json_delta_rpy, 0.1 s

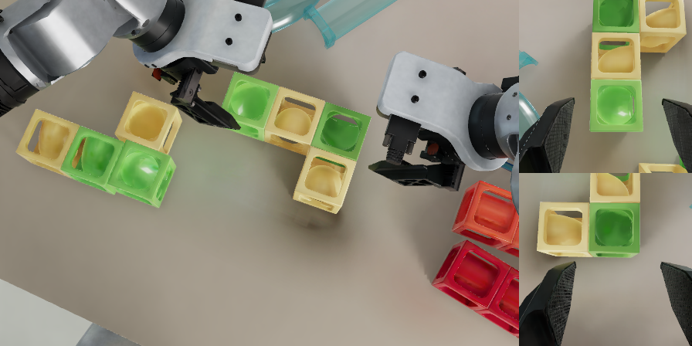R 318 -59 73, -6 58 -81, 100 8 -2, 59. L 307 73 74, 2 -62 -79, -100 -7 2, 63. Camera 126 -17 678, 19 8 -98, 39 -92 0

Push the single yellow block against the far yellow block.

{"right": {"position": {"x": 0.5, "y": 0.0, "z": -9.8}, "rotation": {"roll": -0.1, "pitch": -0.4, "yaw": -0.1}}, "left": {"position": {"x": 0.1, "y": 0.4, "z": -10.4}}}
